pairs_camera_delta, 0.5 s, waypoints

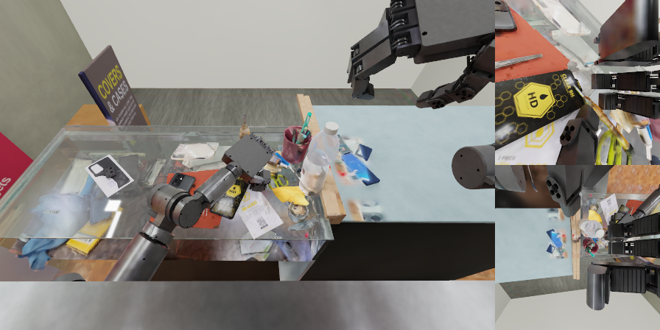R 253 -128 360, 17 46 87, 78 48 -40, 61, tips -59 -56 143, -75 -126 141, -52 -147 140, -6 -90 64. L 19 23 679, -9 60 80, 19 -78 60, 6, tips -57 96 113, -56 113 112, -26 118 110, -11 105 32. Base. Head 0 50. Camera 557, 0 -64 -77

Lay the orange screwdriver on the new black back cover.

R: position x=+0 y=+0 z=+0 rotation rx=+0.0 ry=-0.1 rz=+0.0 grip=+1 thumb thumb_x=+0 thumb_y=+0 thumb_z=+0 ring ring_x=+0 ring_y=+0 ring_z=+0 | L: position x=-24 y=+6 z=-8 rotation rx=-12.0 ry=+2.3 rz=+5.2 grip=-2 thumb thumb_x=+0 thumb_y=+0 thumb_z=+0 middle middle_x=+0 middle_y=+1 middle_z=+1 ring ring_x=+0 ring_y=+0 ring_z=+0 | base forward=+0 left=+0 turn_left=+0.0
